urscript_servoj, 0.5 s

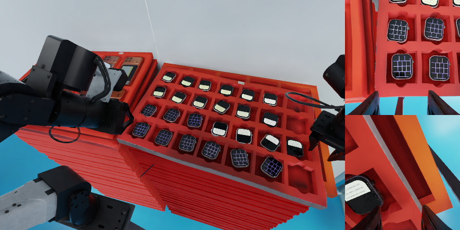R joints 19 103 57 -46 -3 48, 270 -208 10, -4 5 -100, -48 -87 -2, 40. L joints -17 41 34 -50 -7 -11, 199 270 131, 55 -4 -83, -7 -100 0, 47. Camera -19 30 465, 57 27 -77, 27 -95 -14
servoj([0.3237, 1.8024, 1.0023, -0.7956, -0.0585, 0.8316]) # right
rq_move(152) # right
servoj([-0.2915, 0.7100, 0.5996, -0.8809, -0.1192, -0.1834]) # left
rq_move(133) # left

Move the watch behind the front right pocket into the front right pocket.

servoj([0.3149, 1.7526, 0.9955, -0.8002, -0.0429, 0.5605]) # right
servoj([-0.2926, 0.7018, 0.6190, -0.8849, -0.1250, -0.1835]) # left
rq_move(134) # left
